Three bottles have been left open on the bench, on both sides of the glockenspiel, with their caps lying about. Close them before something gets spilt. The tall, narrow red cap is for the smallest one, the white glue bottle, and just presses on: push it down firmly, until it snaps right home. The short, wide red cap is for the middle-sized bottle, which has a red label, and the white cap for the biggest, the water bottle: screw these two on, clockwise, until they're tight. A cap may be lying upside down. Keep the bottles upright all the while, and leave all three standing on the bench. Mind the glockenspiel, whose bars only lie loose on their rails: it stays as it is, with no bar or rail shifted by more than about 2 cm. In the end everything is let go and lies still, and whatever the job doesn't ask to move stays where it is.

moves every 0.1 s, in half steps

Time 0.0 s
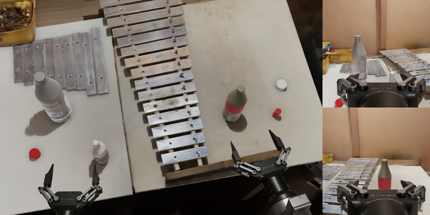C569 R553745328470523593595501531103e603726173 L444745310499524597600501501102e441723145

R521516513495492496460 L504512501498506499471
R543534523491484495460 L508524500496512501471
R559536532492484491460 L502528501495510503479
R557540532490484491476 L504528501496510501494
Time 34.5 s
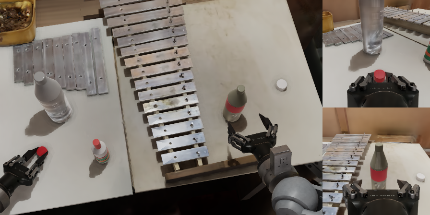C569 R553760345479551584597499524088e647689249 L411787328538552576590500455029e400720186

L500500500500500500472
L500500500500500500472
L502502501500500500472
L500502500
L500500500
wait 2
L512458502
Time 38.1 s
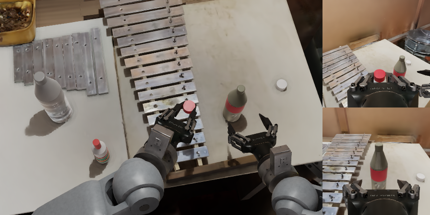C569 R553760345479551584597499524088e647689249 L516730341538552576590500455029e407713245

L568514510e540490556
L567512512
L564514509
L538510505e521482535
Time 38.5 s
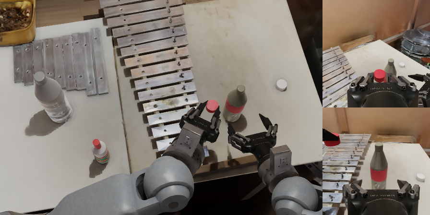C569 R553760345479551584597499524088e647689249 L531733342539552576589500455029e418713256

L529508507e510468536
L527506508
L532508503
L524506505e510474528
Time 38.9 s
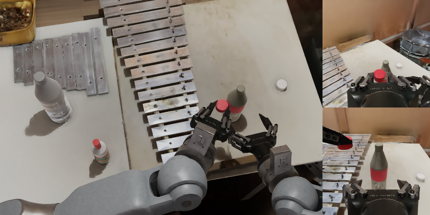C569 R553760345479551584597499524088e647689249 L537734343538552576589500455029e422710261

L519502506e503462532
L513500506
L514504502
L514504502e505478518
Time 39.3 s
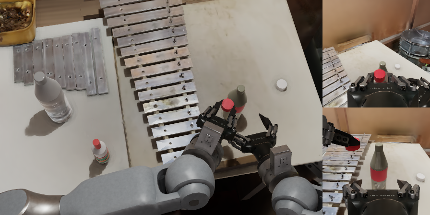C569 R553760345479551584597499524088e647689249 L541735344538552576589500455029e423705266

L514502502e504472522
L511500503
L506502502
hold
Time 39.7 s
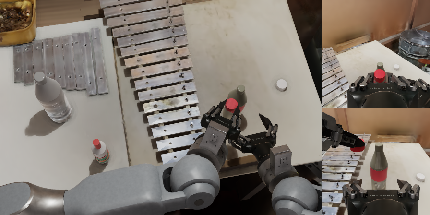C569 R553760345479551584597499524088e647689249 L543735344538552576589500455029e425702269

hold
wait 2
R499504504 L503500505
R497506510 L505500510
R495506509 L507500511
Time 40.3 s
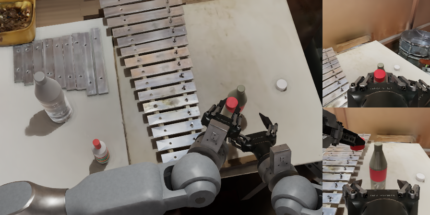C569 R553761346480551584597499524088e646690249 L543735346538552576590500456029e425702269

R495504509 L507500511e502476515
R495506511 L509500513e501472517
R495504511 L507498512
R495504509 L507502511
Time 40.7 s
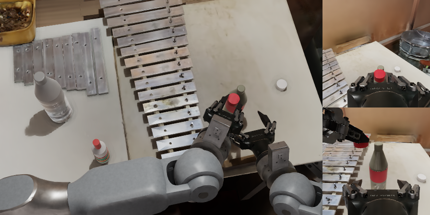C569 R553762347480551584597499524088e646691250 L544735348538552577590500456029e426699272

R497506511 L507500511
R497506510 L506500508
R495506509 L507500511e503482511
R495506511 L509500511e504478514
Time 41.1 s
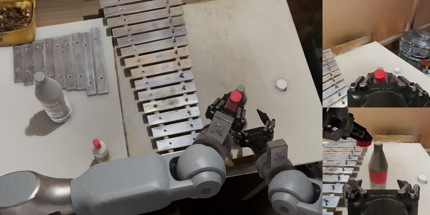C569 R552763349480551584597499524088e645692251 L546735350538552576590500456029e428697273

R495504511 L507498512
R495504511 L507502511
R495506511 L509500511
R495506509 L508500509
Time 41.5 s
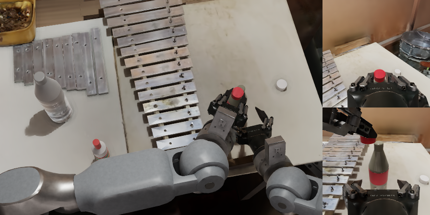C569 R552764352480551584597499524088e644693252 L547735352538552577590500456029e429695275

R497504510 L507500511
R495504511 L507500511
R495504511 L505500510e504486507
R495506509 L507500511e503484509
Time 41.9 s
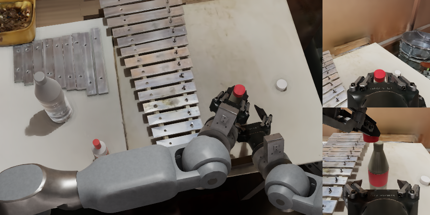C569 R552765353480551584597499524088e643694253 L548735354538552576590500456029e430694276

R495506509 L509500513
R495506509 L507500511
R495504511 L505502510
R495506511 L507504511
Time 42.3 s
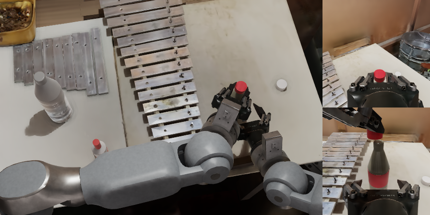C569 R551766355480551584597499524088e642695254 L550735357538552576590500456029e432693277

R495504511 L508504509
R495506509 L505506506
R495506511 L505510504
R495504509 L503512503
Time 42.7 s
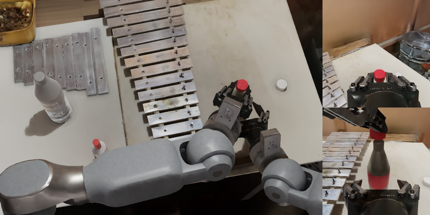C569 R551768357480551584597499524088e641696255 L551736358538552577590500456029e433693277

R495504509 L502516501
R495506511 L501518498
R495506511 L502516499
R496502505 L502514499
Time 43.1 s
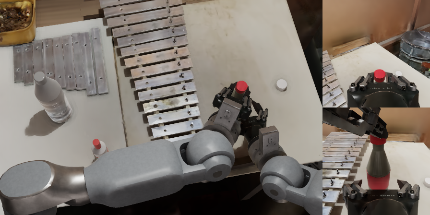C569 R550769359480551584597499524088e640697256 L551739358538552577590500456029e434694277

L502516499
Re497510497 L501516496
Re497510497 L501516496
R496500499 L501520498
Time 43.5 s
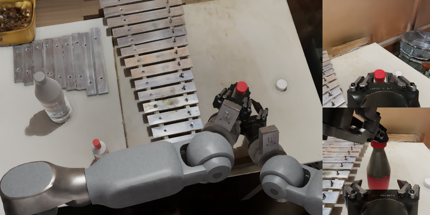C569 R550768359480551584597499524088e640698255 L551740359538551577590500456029e434695277

L501522498
R500500500 L500500500500500500490
L500500500
hold
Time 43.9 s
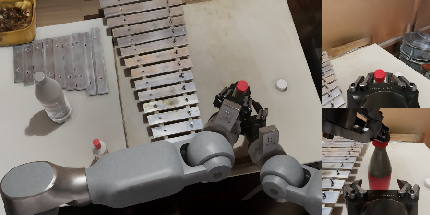C569 R550768359480551584597499524088e640698255 L551740359538551577590500456029e434695277

L501504498
R500500500500500500460 L501504498
R500500500500500500460 L501504498
R500500500500500500460
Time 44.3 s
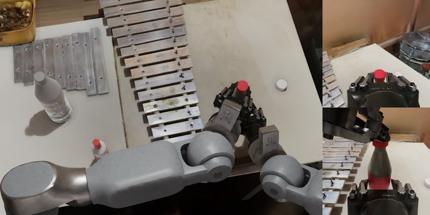C569 R550768359480551584597499524055e640698255 L552740359538551577590500456029e434695277

R500500500500500500460
R502500501500500500460
R500500500500500500460
R500500500500500500460
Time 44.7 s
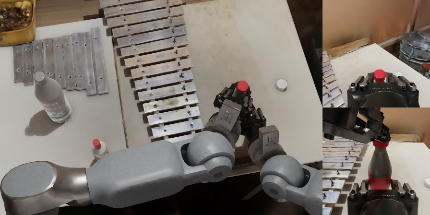C569 R550768359480551584597499524052e640698255 L552740359538551577590500456029e434695277

L498508499
L498514499
L498520499
L499524498
L497528497
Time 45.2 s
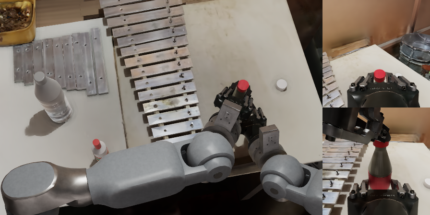C569 R550768360480551584597499524052e641697255 L552740360539549578590500456029e434695277

R497500497500484500490 L497526495498512501490
R497500497500468500490 L498526493498524501490
R495500496500462500490 L493526494497530503490
R493500496500462500490 L494524492496530505490
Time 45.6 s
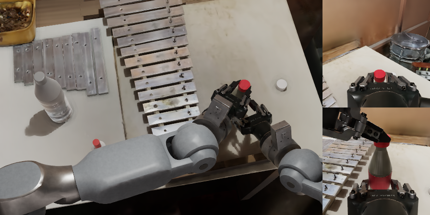C569 R551768360463550578590499543052e644691253 L553740360552548570581499441029e428691276

R493502496500460500490 L492524493496528505490
R491500495500460500490 L492524493497528503490e473482494
R491500495498462499490 L492524491499530504490
R491500495498462501490 L492524493498530506490
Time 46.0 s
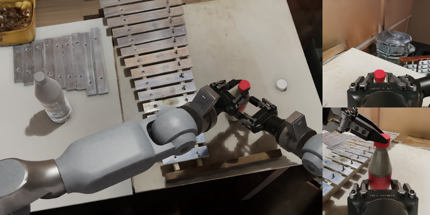C569 R550768359446551567577498564052e647687252 L553740359564548560568500427029e423687275

R490500497499462502490 L492524493496528505490
R492500498499462502490 L491524495497528503490
R490500499500460500490 L491524495499528504490
R490500499500460500490e479522527 L490524497498528506490
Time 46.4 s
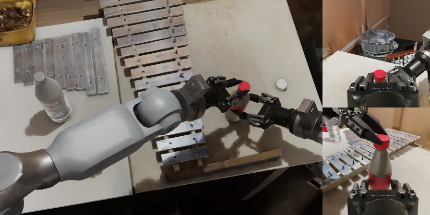C569 R550768358427552545552499585052e645686256 L554740358577549542548499412029e422681277

R490500499499462502490e474526530 L490522499499528504490
R491500502499464504490 L491520502499528504490e518496510
R493500502499464502490 L491518502501526504490
R494500505502464501490 L493514504501526504490
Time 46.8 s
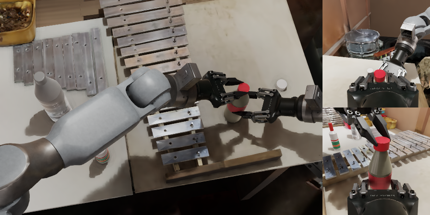C569 R549768357417551523527500596052e639691264 L554741357583549524528499404029e426679279

R494500505502462501490 L493514502501528504490
R494500505500462500490 L492514506501528502490
R494500507500464500490 L492514506501526502490
R496500507502464501490 L490516505501526504490
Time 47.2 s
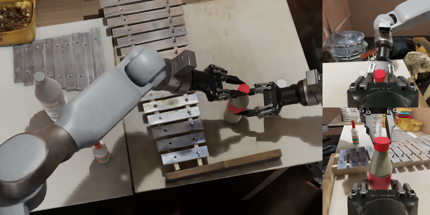C569 R549768356414551499498500600052e627694276 L554741356587549506507499400029e435677283

R496500507502464501490 L491516508501528504490
R495502509500466500490 L491516510501528504490
R495502511500482500490 L488516511503514505490e548514506
R494502513 L488516513e509512498
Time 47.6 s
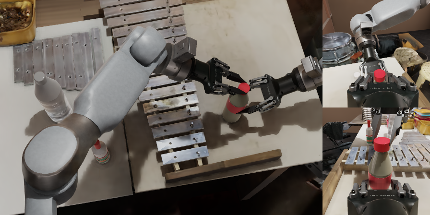C569 R549768356416551482479500598052e613695287 L554741356586550493492500400029e447678286

R497500503 L493514502
L492516500
L494516500
L494514500
L494514500
L494516500
R499500502500500500537 L494516500
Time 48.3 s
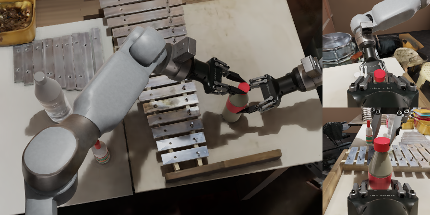C569 R549768356416551483480500598054e613695287 L554741357587550493492500400029e447678286

R499500502500500500537 L492516500
R498500501500500500532 L494516498
R502500501500500500513 L494514498
L494514498
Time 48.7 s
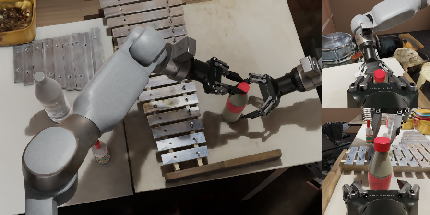C569 R548769356416551482479500598088e613695287 L554741357587550493492500400029e447678286

L494516498
L494516498
L494514498
R499500502500516500500 L494514498
R499500504500532500500 L494516498
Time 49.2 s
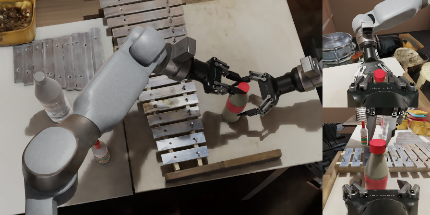C569 R547768358414550488485499599088e615695286 L554741357587550493492500400029e447678286

R505502489500536500500 L494516498
R500502487500536500500 L494514498
R493498488500534500500 L494514498
R493496488500534500500 L494516498
